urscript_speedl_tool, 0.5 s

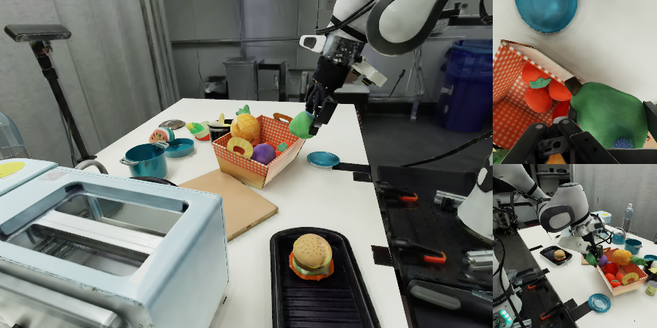R 149 267 658, -27 96 10, 5 11 -99, 66. Camera 431, -2 49 87, 100 4 0

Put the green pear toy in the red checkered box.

speedl(in_tool([-0.031, -0.104, 0.007, 0.11, 0.02, -0.68]), a=5)
rq_move(180)
